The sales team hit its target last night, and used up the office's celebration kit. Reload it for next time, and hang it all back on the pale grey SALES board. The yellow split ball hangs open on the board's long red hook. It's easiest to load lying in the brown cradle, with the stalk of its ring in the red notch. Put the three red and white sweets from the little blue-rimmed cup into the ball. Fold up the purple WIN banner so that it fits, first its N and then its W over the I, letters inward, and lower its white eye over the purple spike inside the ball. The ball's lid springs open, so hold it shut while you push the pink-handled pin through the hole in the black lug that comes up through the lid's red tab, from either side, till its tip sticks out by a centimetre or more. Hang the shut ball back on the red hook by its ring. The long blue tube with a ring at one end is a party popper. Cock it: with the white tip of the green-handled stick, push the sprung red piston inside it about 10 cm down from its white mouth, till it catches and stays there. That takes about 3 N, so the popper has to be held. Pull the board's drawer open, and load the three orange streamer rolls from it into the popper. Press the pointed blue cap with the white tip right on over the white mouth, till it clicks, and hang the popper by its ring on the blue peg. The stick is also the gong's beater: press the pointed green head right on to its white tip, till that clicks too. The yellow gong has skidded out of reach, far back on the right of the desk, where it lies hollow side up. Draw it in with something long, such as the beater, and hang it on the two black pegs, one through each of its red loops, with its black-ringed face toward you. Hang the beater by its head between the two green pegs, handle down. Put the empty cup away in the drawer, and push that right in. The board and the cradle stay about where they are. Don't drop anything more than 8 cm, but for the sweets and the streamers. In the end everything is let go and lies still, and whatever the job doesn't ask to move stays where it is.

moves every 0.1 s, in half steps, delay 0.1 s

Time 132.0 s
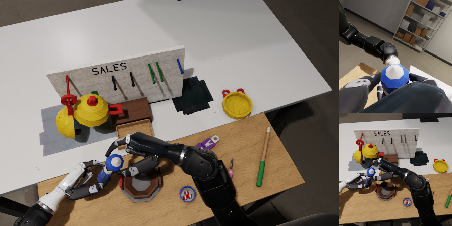C560 R464660304415512449449459576037e545693267 L455688306596522516487487598026e424691216

hold
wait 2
R495502497498498493490
R490506497492498483490
R489506495489498479490
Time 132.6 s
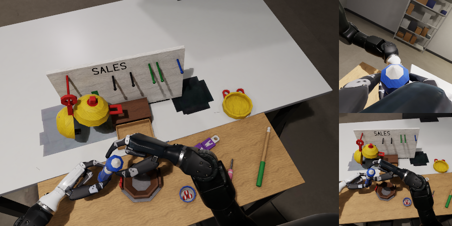C560 R463661304415514449448463577037e544693267 L455688306596522516487487598026e424691216

R489502495491498479490
R489492493494498492490
R489484493
R497494497
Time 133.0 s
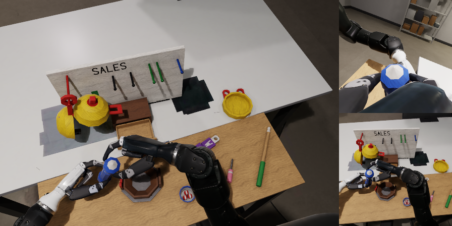C560 R462663303417522448444473578037e538690267 L455688306596522516487487598026e424691216

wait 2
L501494498
L501488496
L501488496
L501488498
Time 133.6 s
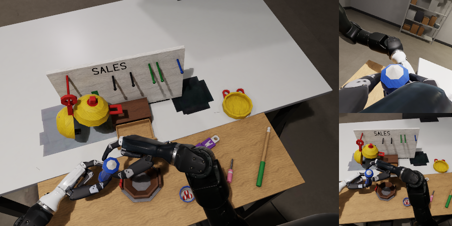C560 R461662303418521448443473578037e538690267 L456687306596522516487487598026e424691216

L501486498
L500484500
L500484500
L502484499
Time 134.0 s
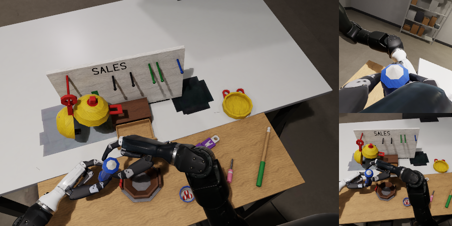C560 R461662303418521447443473578037e538690267 L457685306596522516487487598026e423691216

L502484499
L505482497
L504482499
L505482497
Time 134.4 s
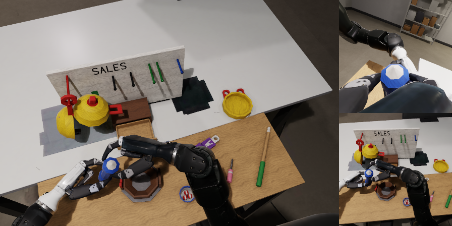C560 R461662303418521447443473578037e538690267 L457683305596522516486488598026e423690216

L505480497
L505476497
L504478499
L506478500
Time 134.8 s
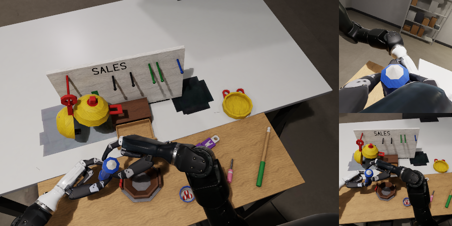C560 R462662303418521447443473578037e538689267 L458681305596523516486488598026e422690216

L506474500
L509474498e484486498
L509470498506502500490e482484499
R500506500 L511468497506504500490
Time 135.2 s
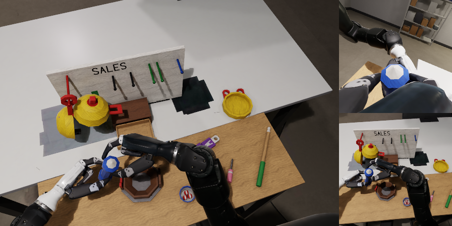C560 R462661303417520448444472578037e537689267 L458680305596523517485490598026e421689215

R500506500 L511466497506504500490
R500508500 L500500500500500500490
R500512500 L500500500
R500510500 L502496501
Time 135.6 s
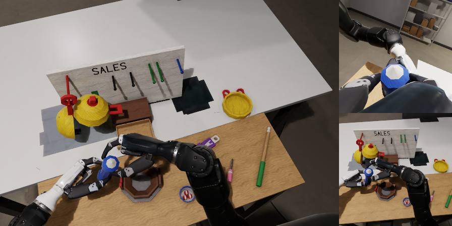C560 R462660303417520448444472578037e537689267 L457680305595525517485490598026e419687215

R501506498 L502492501
R501504498 L502490501
L502490501
L502490501
L502490501
R500500500500500500530 L502490501
R500498500500500500530 L502490501
R499498502500500500520 L502492501
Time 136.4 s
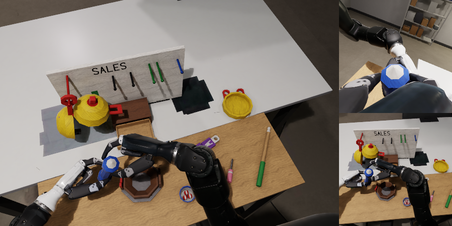C560 R461662303418521447443473578045e537689267 L458679305596524517485490598026e419687215

R501490504501500502506 L496510501
R521474514 L496514499
R541458523 L498510499
R555454535505504503500 L500508500e487490495
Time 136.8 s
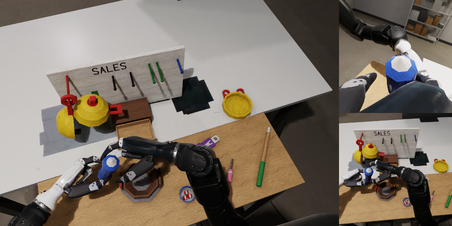C560 R463662302419522445441476577055e538689268 L458678305596523517486488598026e419687215

R557460534508502502500 L500506500e485488494
R564486533512500495500 L497502497
R569506530517498490500
R565512527518498488500
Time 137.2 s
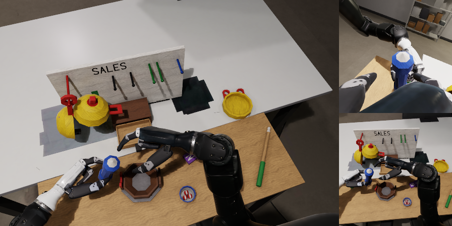C560 R474659307421526445439475575055e542688274 L458679305596524517486489598026e418686215

R565520527518496486500 L511498505504500509490
R568524524520494487500 L520498511509500521490
R566522523518496486500 L524496512513502522490e486482513
R568524524518496486496e590494534 L523494514513502522490e485482517
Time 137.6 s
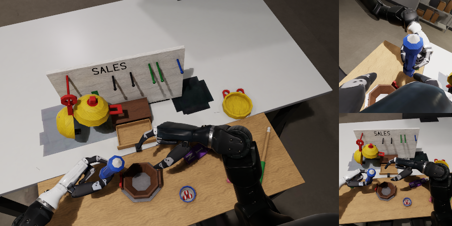C560 R486664311427539445433473570055e557689281 L460679306593531518486484598026e417685216

R571526523519494484500 L523498514512502526490
R567524528518498486500 L524492512511502521490
R564522523518496488500e589484523 L523492514513502520490
R565524519518494486500e599480524 L523496516515502522490
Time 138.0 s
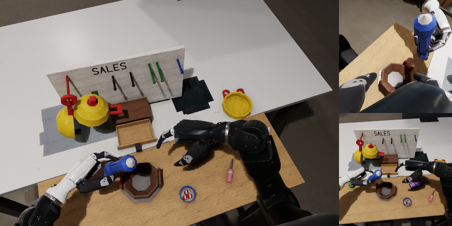C560 R498671313434552446427474563055e571688286 L464679309588544520491474596026e416683219

R570526526519498484500 L523494516513502520490
R568522524518496486500 L525492515513502520490
R565522519518494488500e586472512 L525494517515502522490
R561522518516494488500e588466512 L525492517513504520490
